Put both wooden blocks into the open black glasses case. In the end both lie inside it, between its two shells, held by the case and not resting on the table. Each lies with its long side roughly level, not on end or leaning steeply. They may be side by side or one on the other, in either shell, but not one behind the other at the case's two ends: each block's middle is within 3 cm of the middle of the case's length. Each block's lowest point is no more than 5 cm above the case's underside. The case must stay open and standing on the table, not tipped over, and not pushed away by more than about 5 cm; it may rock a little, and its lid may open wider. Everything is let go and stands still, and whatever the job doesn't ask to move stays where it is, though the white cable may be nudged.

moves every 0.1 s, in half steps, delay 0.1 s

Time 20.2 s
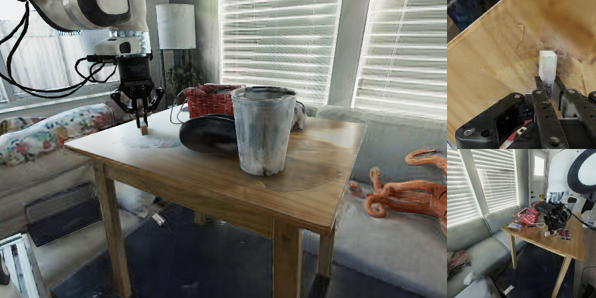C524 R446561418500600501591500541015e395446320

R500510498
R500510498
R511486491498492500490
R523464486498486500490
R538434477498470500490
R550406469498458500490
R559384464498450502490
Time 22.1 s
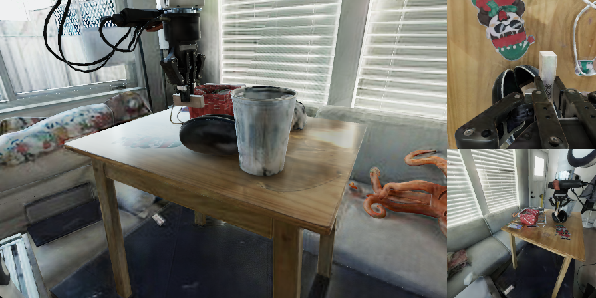C524 R481540400501600501543499590015e398445314

R548482471498470504490
R542480477498474502490
R537480481498476502490
R535480482500476502490
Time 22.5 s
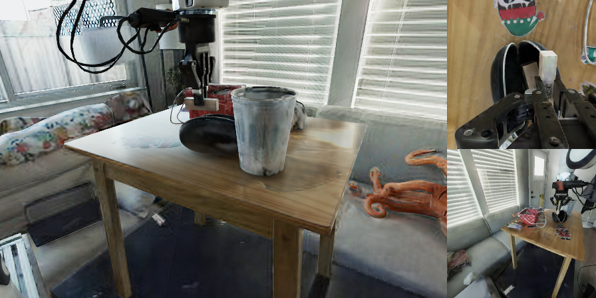C524 R488541395500600500532500595015e402445315

R535480482500480502490
R533480482500482502490
R531480484500484502490
R529478486500484502490
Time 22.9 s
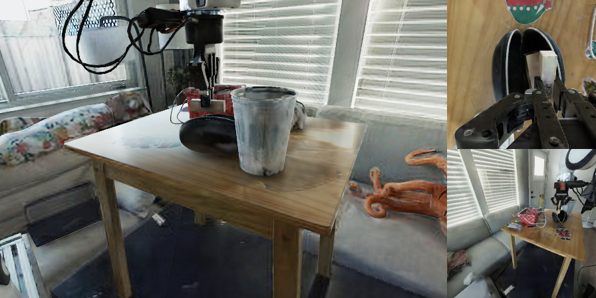C524 R492541393500600500525500597015e403445316

R529478488500484500490
R529478488500484500490
R523478490500488500490
R519478491500490500490
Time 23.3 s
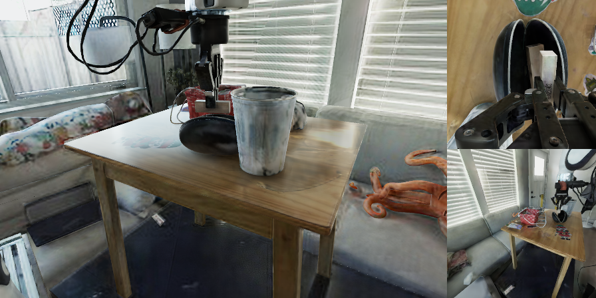C524 R494541392500600500520500598015e405445316

R515478493500492500490
R512478495500492500490
R512478495500494500490
R512478495500494500490
